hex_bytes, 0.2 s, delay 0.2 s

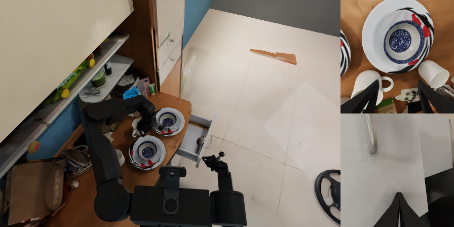R 230 1328 544, -62 49 61, 35 87 -34, 0. L -139 1029 580, -13 96 -26, -46 -29 -84, 59. Camera 1199, 0 82 57, 100 0 0

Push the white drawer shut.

78F76B92A8117DF7E2FE2800800800800800800657
